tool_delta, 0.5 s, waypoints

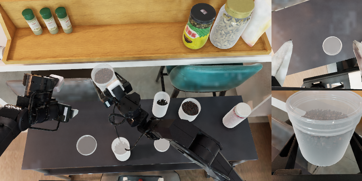R -111 724 399, -58 8 81, 80 -13 59, 77. L -250 698 283, 11 89 45, 97 0 -25, 89. Camera 776, -1 89 45, 100 1 0

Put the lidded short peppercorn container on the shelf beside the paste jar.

R579620464449512509459 L498500499500500499499
